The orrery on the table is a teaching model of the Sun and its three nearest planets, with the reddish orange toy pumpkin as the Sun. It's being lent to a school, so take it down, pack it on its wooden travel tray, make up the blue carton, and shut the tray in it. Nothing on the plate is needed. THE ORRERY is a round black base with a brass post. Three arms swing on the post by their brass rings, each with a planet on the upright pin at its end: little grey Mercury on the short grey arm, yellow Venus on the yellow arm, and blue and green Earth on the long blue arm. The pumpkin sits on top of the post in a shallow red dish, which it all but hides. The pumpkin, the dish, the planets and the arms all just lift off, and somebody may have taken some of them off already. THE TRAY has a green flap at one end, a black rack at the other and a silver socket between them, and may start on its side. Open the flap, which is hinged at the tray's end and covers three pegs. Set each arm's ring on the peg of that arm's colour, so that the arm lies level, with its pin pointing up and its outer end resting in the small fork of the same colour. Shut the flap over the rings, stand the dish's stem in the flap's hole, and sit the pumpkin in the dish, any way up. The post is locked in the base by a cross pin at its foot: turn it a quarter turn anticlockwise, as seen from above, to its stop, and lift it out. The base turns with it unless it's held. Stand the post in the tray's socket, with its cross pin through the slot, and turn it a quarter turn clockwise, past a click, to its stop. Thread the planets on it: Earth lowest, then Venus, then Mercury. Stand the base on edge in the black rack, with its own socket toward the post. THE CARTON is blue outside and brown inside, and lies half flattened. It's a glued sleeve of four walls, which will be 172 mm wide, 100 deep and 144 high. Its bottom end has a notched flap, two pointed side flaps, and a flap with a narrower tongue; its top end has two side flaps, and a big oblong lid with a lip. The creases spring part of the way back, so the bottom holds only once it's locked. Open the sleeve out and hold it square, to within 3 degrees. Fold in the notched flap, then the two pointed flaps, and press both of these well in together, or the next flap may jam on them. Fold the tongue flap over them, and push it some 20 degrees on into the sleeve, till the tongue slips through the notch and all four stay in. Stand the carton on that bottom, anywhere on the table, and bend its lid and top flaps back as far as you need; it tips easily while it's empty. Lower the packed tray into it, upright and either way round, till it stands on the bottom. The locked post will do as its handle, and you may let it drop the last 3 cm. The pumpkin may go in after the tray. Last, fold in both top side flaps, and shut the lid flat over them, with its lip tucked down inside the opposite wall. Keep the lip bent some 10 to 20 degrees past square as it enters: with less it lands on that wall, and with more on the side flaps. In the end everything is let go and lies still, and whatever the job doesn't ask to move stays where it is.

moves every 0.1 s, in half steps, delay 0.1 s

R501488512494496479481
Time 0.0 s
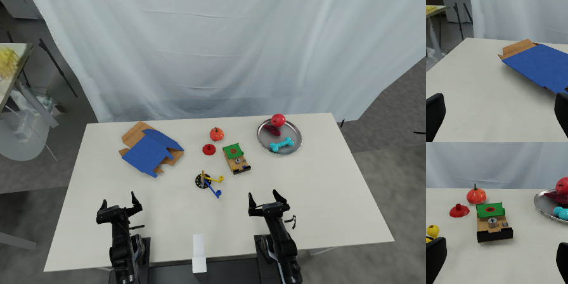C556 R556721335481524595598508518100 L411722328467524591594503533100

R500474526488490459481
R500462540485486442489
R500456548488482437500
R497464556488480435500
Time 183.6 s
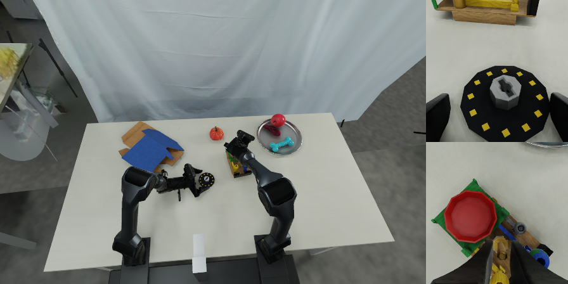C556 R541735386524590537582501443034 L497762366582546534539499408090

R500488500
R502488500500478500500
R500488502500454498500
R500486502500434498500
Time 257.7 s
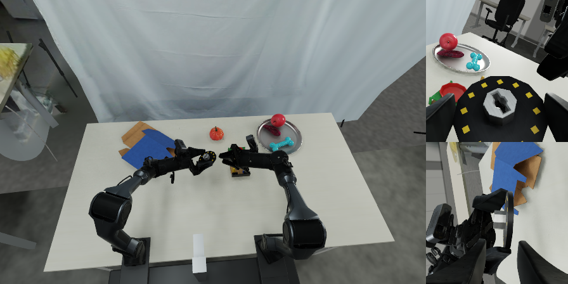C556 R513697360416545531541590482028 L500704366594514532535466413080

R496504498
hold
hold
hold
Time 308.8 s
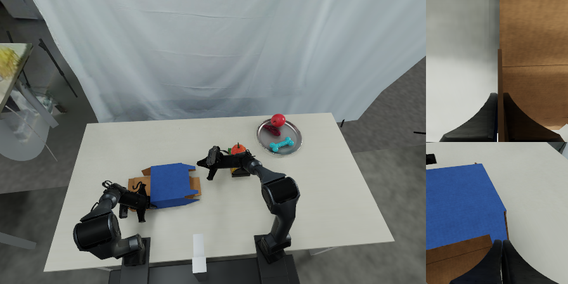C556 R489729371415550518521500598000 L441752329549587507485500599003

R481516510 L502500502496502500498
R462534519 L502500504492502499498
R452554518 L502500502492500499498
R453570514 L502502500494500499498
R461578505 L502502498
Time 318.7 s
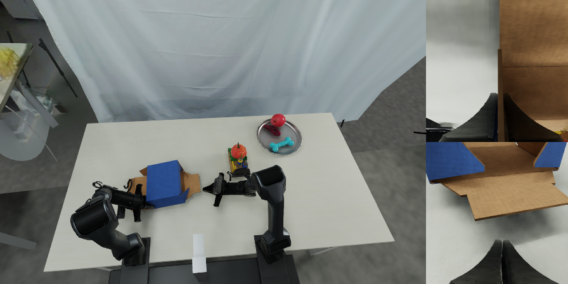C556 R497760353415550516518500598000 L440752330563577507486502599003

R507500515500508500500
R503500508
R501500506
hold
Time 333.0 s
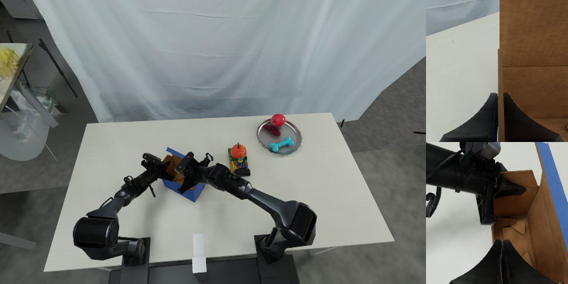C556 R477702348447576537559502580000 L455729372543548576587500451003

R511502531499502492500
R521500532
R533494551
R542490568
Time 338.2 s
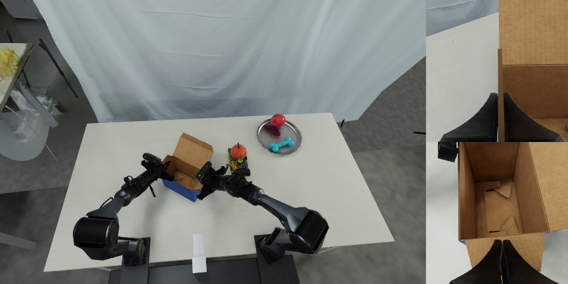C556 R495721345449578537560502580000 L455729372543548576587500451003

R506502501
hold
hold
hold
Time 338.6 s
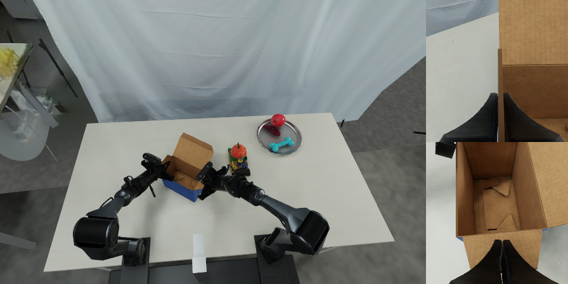C556 R496721345450578537560501580000 L455729372543548576587500451003

R501464506500504498500
R501426512500508498500
R529422533500530500524
R558436549502550502524
R581460562500566500517 L498500500500500500520
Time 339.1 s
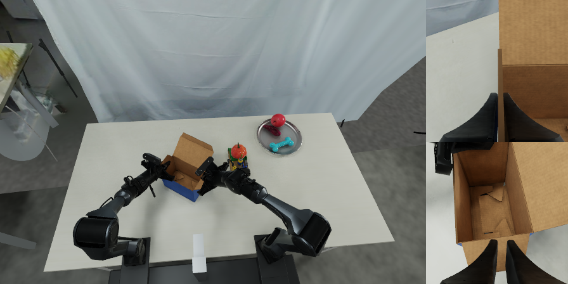C556 R499712349454578542569501572022 L455729372543548576587500451003

R588470566502572500500 L498500500500500502520
R590478567502572500500 L490490483506500499514
R592486567504572502500 L479478466512500495500
R592504567504572502500 L469466443519500492500
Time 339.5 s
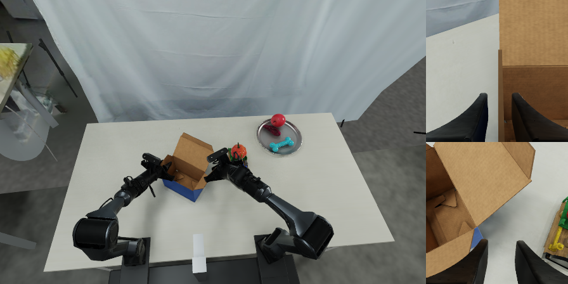C556 R514710359474578557591500541024 L453727371543546578588499452021

R590520567504574500500 L464458428525502490500
R590542567502574500500 L449446441528494499500
R594558565500574498500 L436436458530484505500
R587560558500566498500 L418430493526468518500
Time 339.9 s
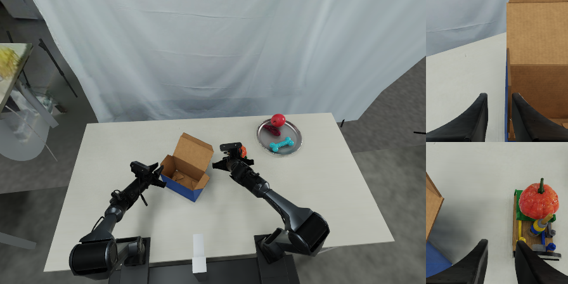C556 R527715370497577564600502502024 L445717363540531586590504457021

R580556549500560498500 L408430518524456526500
R561540538502544498500 L394430522509444533500
R546530526502534498500 L384422516497434536500
R527516515500520496500 L416430472494446520500
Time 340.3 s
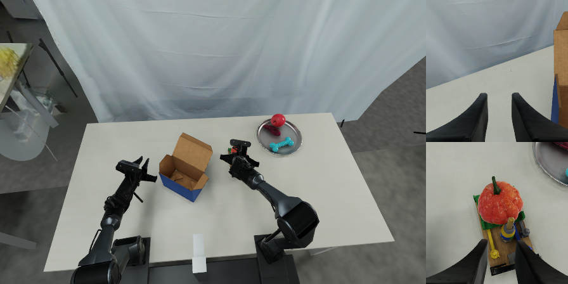C556 R537722376514577563597502476024 L429704366510526596596521484021

R515510507500510496500 L452444433495462506500
R510504505500506496500 L483470426486480497500
R508502503 L524488436471504491500
R508502503 L563498427447524487500
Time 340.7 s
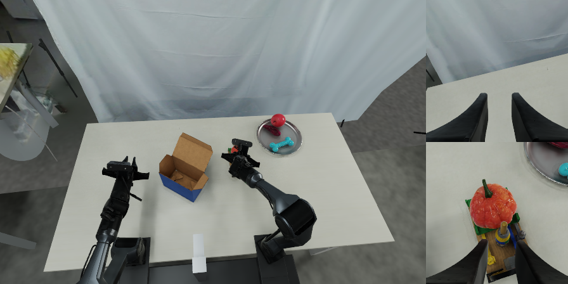C556 R538723377516576563596503472024 L423696357493531595598522500021

R508502503 L600498415447546483500
R506502503 L621494403455558484500
L620490398471562487500
L612486398481562490500
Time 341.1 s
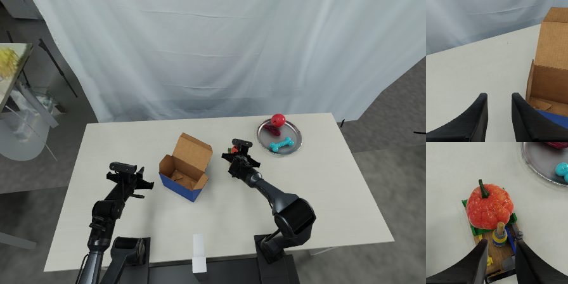C556 R539724377518576562596501471024 L439693343519552583596508473021

L599482405489558493500
L588482414490554495500
L566486436494540497500
L547490452496530498500
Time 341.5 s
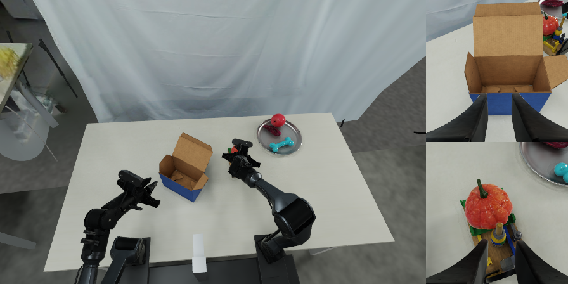C556 R539724377518576562596501471024 L453690329544555571584502446021

R498496500 L525496472498516500500
L511500485498508500500
L505500492
L500500496
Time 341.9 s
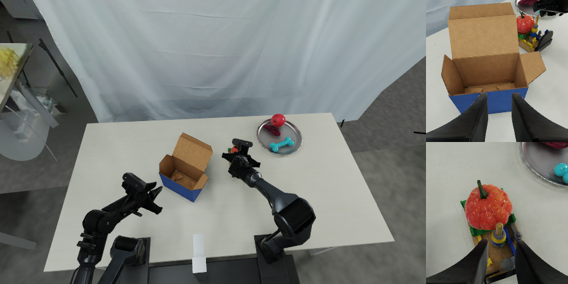C556 R539723378518576562596501471024 L456689326549555568581500441021

L500502496
L500502496
hold
hold
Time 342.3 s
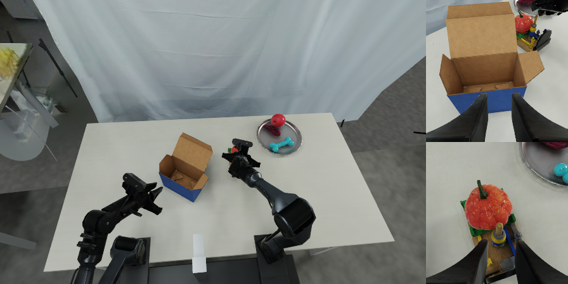C556 R539723378518576562596501471024 L457689326550555567580500440021

hold
hold
hold
R503518514
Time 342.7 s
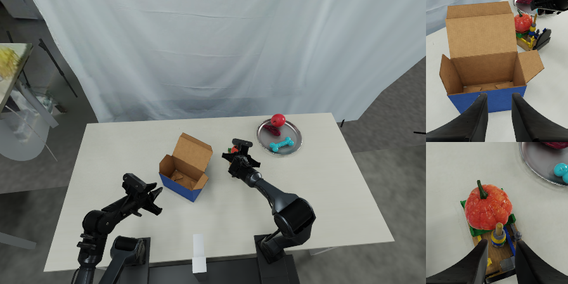C556 R539723378518576562596501471024 L457689326550555567580500440021

R506534525
R508536527
R508538527
R508538521
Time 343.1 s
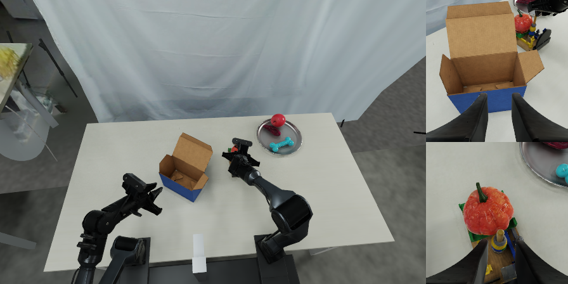C556 R540727381519576562595501470024 L457689326550555567580500440021

R508538519
R509534515
R509530511
R509526509
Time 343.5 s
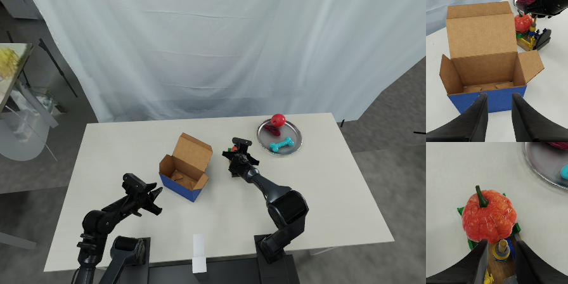C556 R540730384519576563596501470024 L456689326550555567580500440021

R509526507
R509528507
R509528509
R507526507
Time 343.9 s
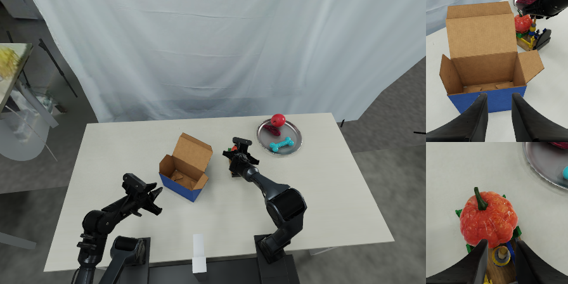C556 R541732386519576563596501470024 L456689326550555567580500440021

R506522503
R506516499
R506514499496498500476
R506514497496498500476
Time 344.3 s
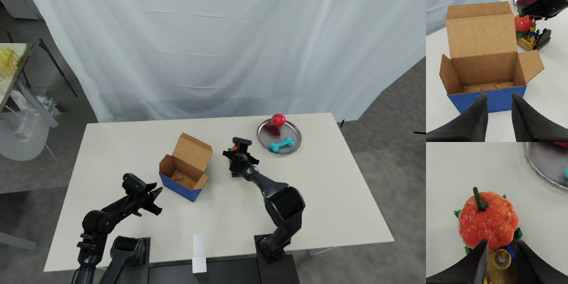C556 R541733387519576563596501470012 L456689326550555567580500440021

R506514497496498500489
R504512496496500500493
R503512494496500500493
R503512494496500500493
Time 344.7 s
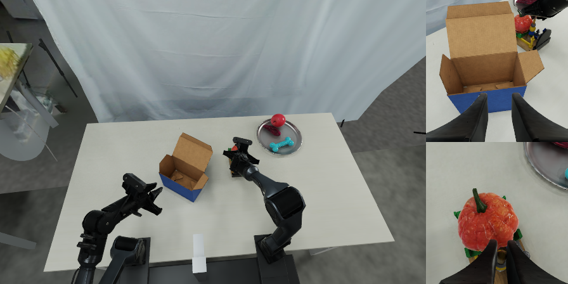C556 R541733387518576563596501471008 L456689326550555567580500440021

R502512496
R502510496
R502510496
R502510496
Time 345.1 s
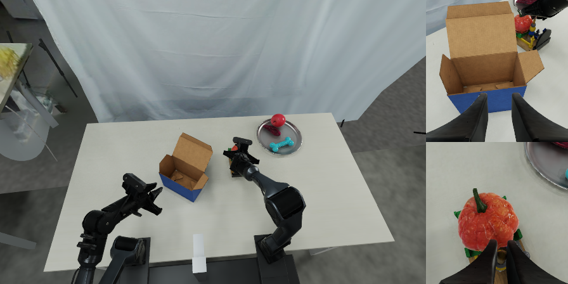C556 R541733387518576563596501471008 L456689326550555567580500440021

R502510496
R502510496
R502510496
R502510496
R502510496
R503510494
R502510496
R502510496
R502510496
R500488498498500500493
R500468500500500500493
R500450500502498500493
R498432500
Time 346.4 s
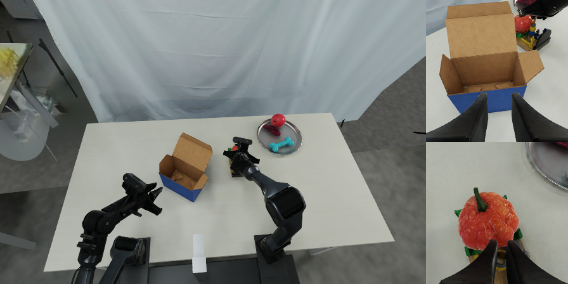C556 R541733386517577561596501473008 L457689326550555567580500440021

R500412482506492501493
R501392470510486503493
R498376458516476503493
R496376451518472506493
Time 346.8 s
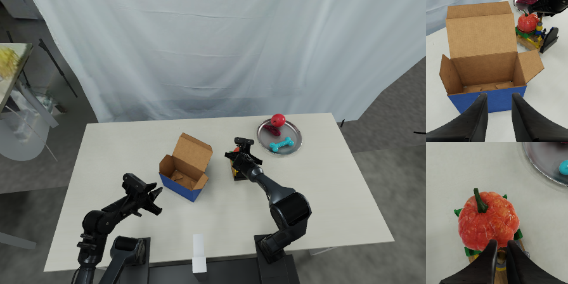C556 R543726380514579559597499478008 L457689326550555567580500440021

R497380445518468506493
R495382441516468505493
R492382439516466503493
R488382439518466506493
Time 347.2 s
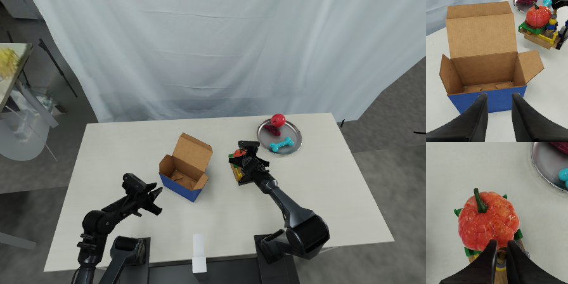C556 R543714368504579561600500494008 L457689326550555567580500440021

R484384438518464506493
R482384436519462508493
R478384436519462508493
R474380435519462508493
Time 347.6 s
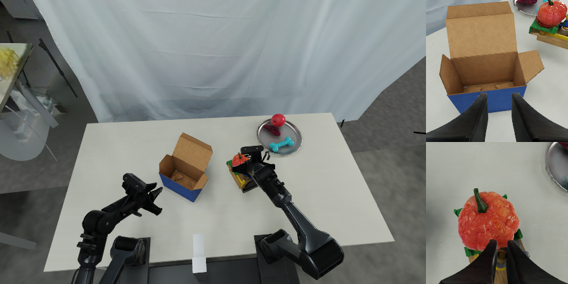C556 R542705356492580560599501513008 L457689326550555567580500440021

R466382437521460508493
R460384436521458510493
R448394437521458512493
R441402438521458512493
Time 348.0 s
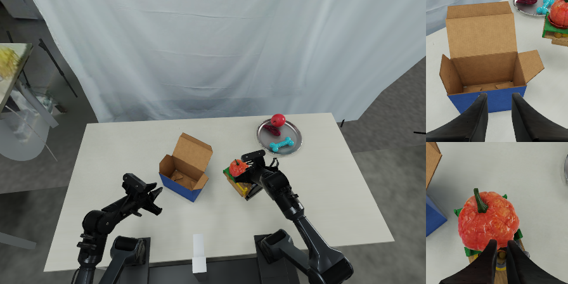C556 R539696345479580557594501533008 L457689326550555567580500440021

R455416460521470512493
R457424466521474514493
R457426470521476514493
R455426470521476514493
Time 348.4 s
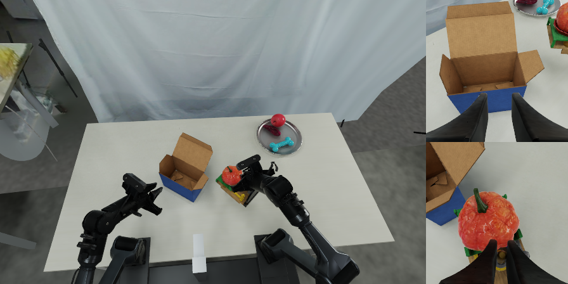C556 R532693338470580553588502547008 L457689326550555567580500440021

R468428481521484514493
R473430487521488516493
R477432490521490516493
R477432490521488516493
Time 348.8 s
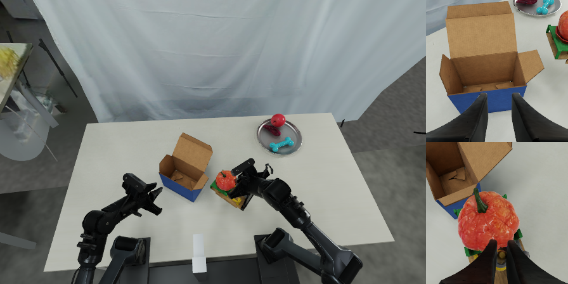C556 R528692334466579550583501555008 L457689326550555567580500440021

R477430490519490516493
R479432492519490516493
R479432492518492518493
R479434492518492518493
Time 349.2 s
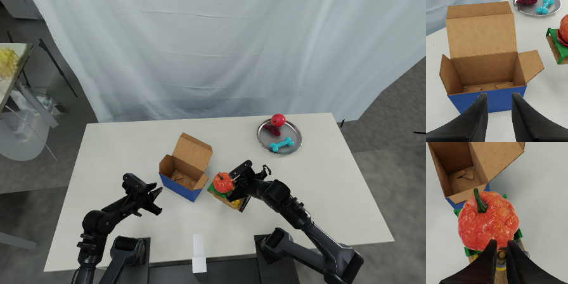C556 R525691332463579548580501560008 L457689326550555567580500440021

R480434494518492518493
R486434499518494518493
R490434501518498518493
R492434503518498518493
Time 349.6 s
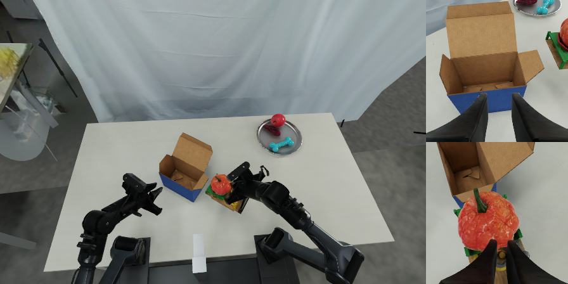C556 R524691330461579548579501562008 L457689326550555567580500440021

R492434503516498518493
R492436503516498518493
R492436503516498518493
R492446503515498515493
